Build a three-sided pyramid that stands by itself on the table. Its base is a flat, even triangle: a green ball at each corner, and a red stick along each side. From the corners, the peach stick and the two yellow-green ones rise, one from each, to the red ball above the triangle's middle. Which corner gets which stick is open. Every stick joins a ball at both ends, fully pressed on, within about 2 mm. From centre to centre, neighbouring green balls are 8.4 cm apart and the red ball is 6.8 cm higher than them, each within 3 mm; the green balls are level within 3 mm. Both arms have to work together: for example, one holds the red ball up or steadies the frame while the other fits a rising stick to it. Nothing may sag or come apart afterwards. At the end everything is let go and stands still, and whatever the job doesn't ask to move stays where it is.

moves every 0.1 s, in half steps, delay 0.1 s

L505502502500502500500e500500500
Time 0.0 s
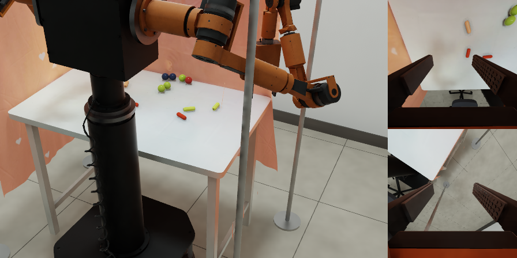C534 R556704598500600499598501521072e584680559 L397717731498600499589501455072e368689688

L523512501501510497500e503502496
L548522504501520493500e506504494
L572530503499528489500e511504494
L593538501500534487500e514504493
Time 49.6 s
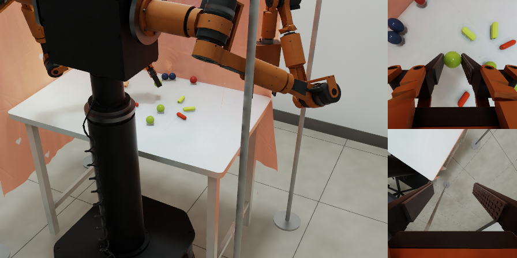C534 R556704598499600499598501521072e584680559 L462751713540591506526494404034e362700677

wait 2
L497502495499504498500e494502497
L488510481499512498500e482508491
L474520464499520498500e467512484
L466526448498530496500e454518477
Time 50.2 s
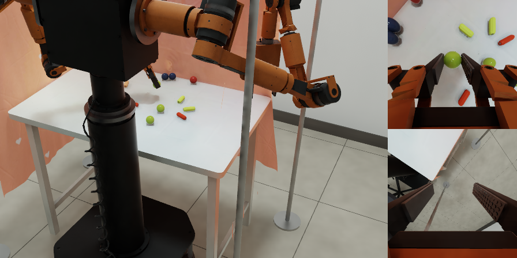C534 R556704598499600499598501521072e584680559 L459753710541591502517494402034e358701675

L456530435499538494500e442518472
L450528427500540491500e433518468
L446524420499542489500e431516464
L446518420501544488500e432512466
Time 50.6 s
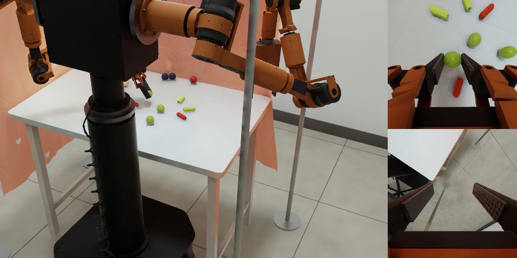C534 R556704598499600499598501521072e584680559 L450758695546588488486494401034e346704669

L450512422501540488500e435508467
L453508428501536488500e440506468
L461504439501530488500e449502473
L469502455502522490500e460500480
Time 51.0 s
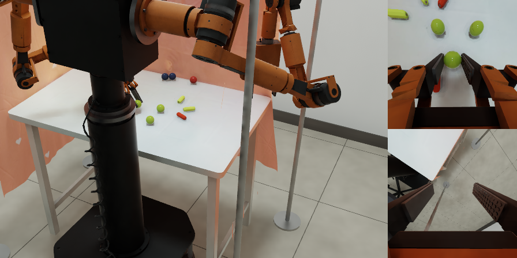C534 R556704598499600499598501521072e584680559 L440760680549584476458498409034e335706664

L482500474502514495500e476500488
L492500489e493500495
hold
hold
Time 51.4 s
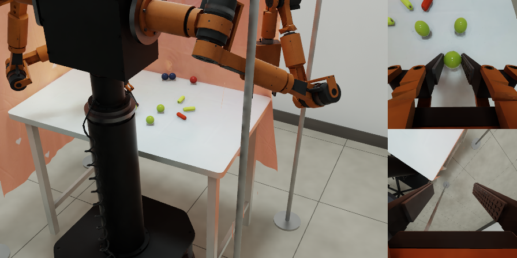C534 R556704598499600499598501521072e584680559 L438760676549583474453500412034e331706661

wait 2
L500504500
L500508500
L500508500
L500506500
L500506500
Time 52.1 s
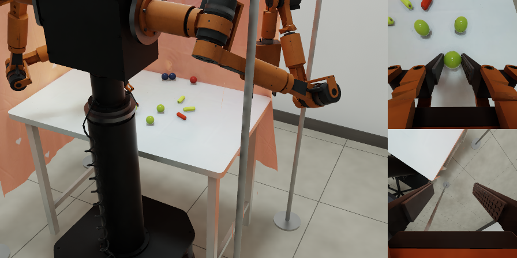C534 R556704598499600499598501521072e584680559 L438761676549583474453500412034e331706661

L500506500
L502504499
L501504502
L500504500
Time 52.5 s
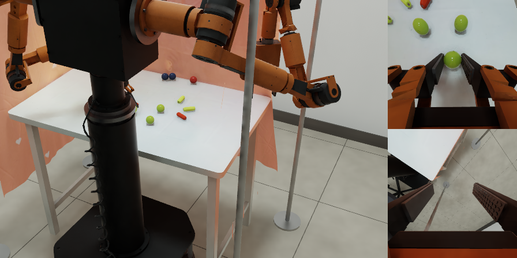C534 R556704598499600499598501521072e584680559 L438762676549583474453500412034e331706661

L500506500
L500506500
L500504500
L500504500
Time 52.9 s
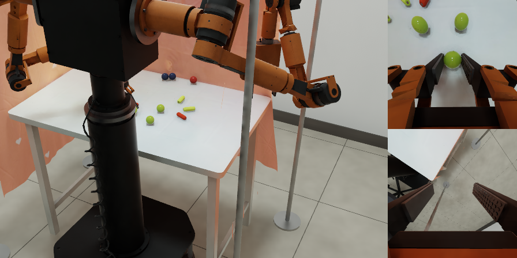C534 R556704598499600499598501521072e584680559 L438763676549583474453500412034e331706661

L500506500
L500506500
L500504500
L500502500e492496506
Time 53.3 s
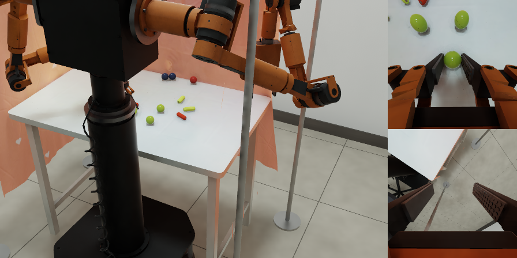C534 R556704598499600499598501521072e584680559 L438764676549583474453500412034e330706661

L502502499e492496506
hold
hold
hold
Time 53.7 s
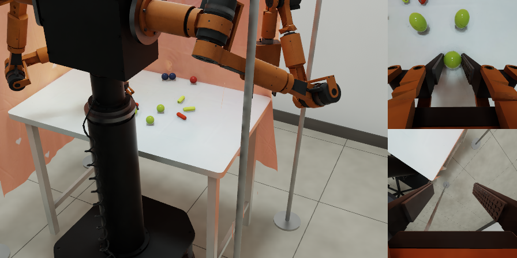C534 R556704598499600499598501521072e584680559 L438764676549583474453500412034e330706661

hold
L500500500499498498515
L500500500499498498515
L500500500500500500512
hold
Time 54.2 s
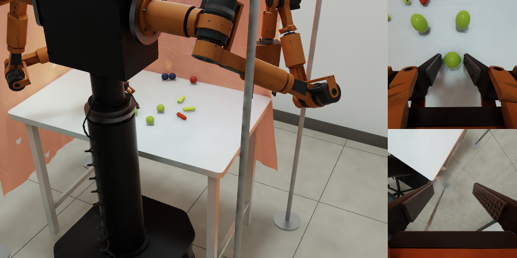C534 R556704598499600499598501521072e584680559 L438764676550583474454500411046e330706661

hold
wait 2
L495488503
L490478507
L490476507
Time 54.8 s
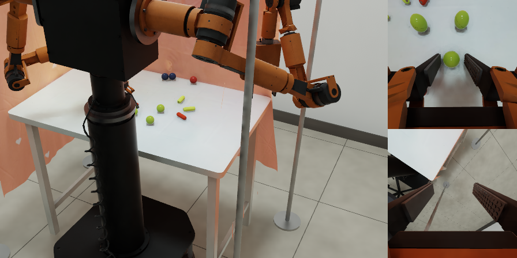C534 R556704598499600499598501521072e584680559 L437762676550583474453500412046e329705661

L493482504
L491482505
L489476506
L489474506
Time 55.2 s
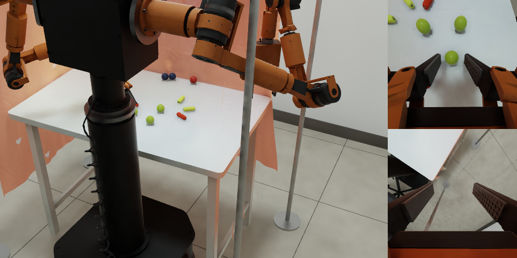C534 R556704598499600499598501521072e584680559 L435758678550583474453500412046e327704663

L493482504
L496480502
L498474501
L500472500
